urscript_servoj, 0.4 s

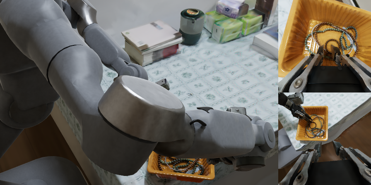R joints 53 1 -117 93 43 -8 -42, 390 -402 173, 25 43 -87, 87 -49 1, 40. L joints 15 -81 65 -83 -93 20 -48, 403 -175 33, 37 -36 -85, -49 -86 15, 24. Camera -126 -854 957, 38 67 -63, 87 -49 0
servoj([0.9297, 0.0104, -2.0397, 1.6317, 0.7510, -0.1315, -0.7385]) # right
rq_move(139) # right
servoj([0.2667, -1.4108, 1.1395, -1.4511, -1.6244, 0.3467, -0.8419]) # left
rq_move(186) # left

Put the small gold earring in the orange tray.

rq_move(138) # right
servoj([0.2089, -1.2275, 1.1005, -1.6733, -1.6998, 0.4000, -0.9126]) # left
